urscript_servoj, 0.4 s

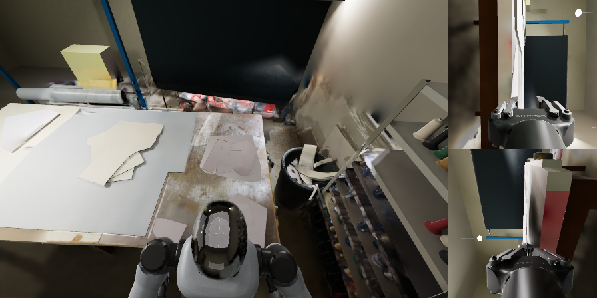R joints -126 57 17 84 100 0 -70, 119 -238 29, 92 40 -1, -1 0 -100, 2. L joints 138 -79 -28 -82 -106 -3 77, 56 303 38, 100 6 -3, 3 0 100, 35. Camera -130 -2 1260, 66 1 -75, 6 -100 3
servoj([-2.2009, 0.9966, 0.2970, 1.4632, 1.7411, -0.0079, -1.2235]) # right
rq_move(250) # right
servoj([2.4021, -1.3770, -0.4876, -1.4287, -1.8587, -0.0455, 1.3391]) # left
rq_move(167) # left

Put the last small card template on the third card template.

servoj([-2.2484, 0.9893, 0.3541, 1.5641, 1.7372, -0.0247, -1.1712]) # right
rq_move(255) # right
servoj([2.3748, -1.3564, -0.4372, -1.3693, -1.9002, -0.0713, 1.4085]) # left
rq_move(165) # left
